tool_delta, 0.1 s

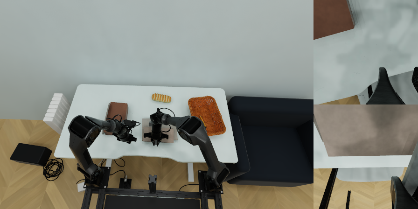R 8 1056 363, -3 94 -34, 100 1 -6, 14. L -168 1037 379, 7 99 8, 95 -4 -29, 35. Camera 1138, 1 85 52, 100 -1 0

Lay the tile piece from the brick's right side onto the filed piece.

R499499500500500499493 L497499502500498500501
